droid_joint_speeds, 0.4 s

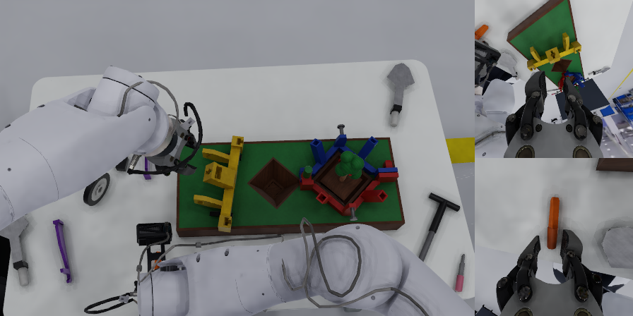R joints -16 -117 -34 -62 90 47 -14, 299 227 19, 26 22 -94, 5 -97 -22, 36. L joints -30 -58 46 -89 -136 48 6, 485 139 236, 14 -28 -95, 86 -44 26, 30. Camera 139 72 1019, 39 -2 -92, -6 -100 0

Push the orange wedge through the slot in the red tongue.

[-0.02, 0.00, 0.02, 0.01, -0.03, 0.01, 0.01, 0.71, 0.00, 0.00, 0.00, 0.00, 0.00, 0.00, 0.00, 0.72]
